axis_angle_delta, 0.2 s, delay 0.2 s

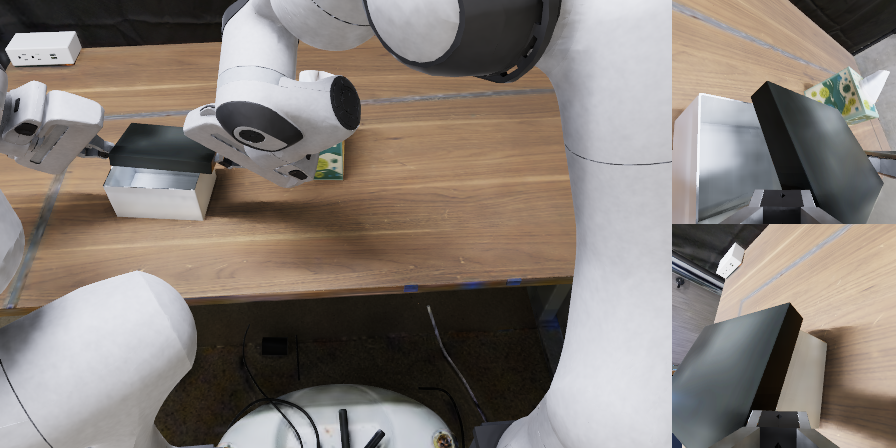R 479 163 127, 38 66 -65, 4 -71 -70, 0. L 503 357 141, 21 -76 -62, -26 -66 71, 0. Camera -192 30 745, 64 -4 -76, -8 -100 -1

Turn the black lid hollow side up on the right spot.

right position: -3.0 -3.5 4.9; rotation: 0.37 0.92 -0.13 20.1
left position: -3.6 -8.0 3.1; rotation: -0.06 0.95 0.30 23.0
